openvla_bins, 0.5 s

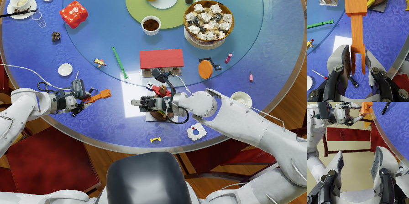R -61 5 878, -90 -3 43, 42 11 90, 50. L -261 -6 986, 71 -7 70, 29 94 -20, 24. Camera 1139, -1 -36 -93

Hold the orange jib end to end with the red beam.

128 128 128 128 128 128 97 169 131 100 143 148 166 0
